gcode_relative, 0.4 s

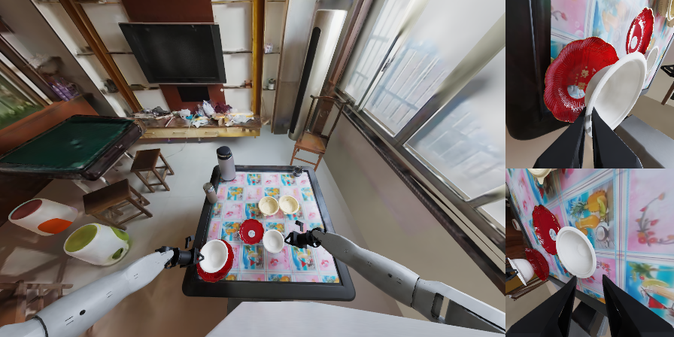R 381 -152 93, 10 55 -83, -15 -81 -56, 41. L 293 335 115, 9 -56 -82, 14 -81 57, 8. Base. Camera 156 60 1010, 66 0 -75, 0 -100 0

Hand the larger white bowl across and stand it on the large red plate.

T1 G91 G1 X0.7 Y-1.4 Z-0.8 A-0.2 B0.0 C-0.1 S42.1
T2 G91 G1 X-13.9 Y0.2 Z-6.3 A0.3 B1.1 C-0.6 S0.0
